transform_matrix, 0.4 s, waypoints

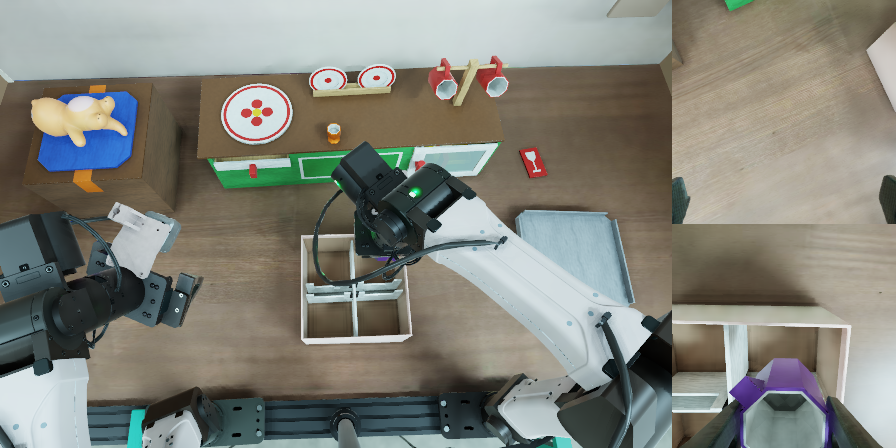R 271 -58 170, 19 -1 -98, 0 -100 1, 36. L 213 263 229, 45 -19 -87, -39 -92 0, 92. Camera 68 28 791, 35 -1 -94, -3 -100 0
right matrix: 0.982 0.001 0.187 0.271 0.002 -1.000 -0.007 -0.058 0.187 0.008 -0.982 0.170; gripper: 0.036
left matrix: 0.802 -0.392 0.451 0.213 -0.340 -0.920 -0.194 0.263 0.491 0.002 -0.871 0.229; gripper: 0.092

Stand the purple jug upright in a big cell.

right matrix: 0.978 0.019 0.207 0.269 0.017 -1.000 0.014 -0.056 0.207 -0.010 -0.978 0.165; gripper: 0.030
left matrix: 0.797 -0.394 0.457 0.213 -0.344 -0.919 -0.192 0.263 0.496 -0.004 -0.868 0.229; gripper: 0.093
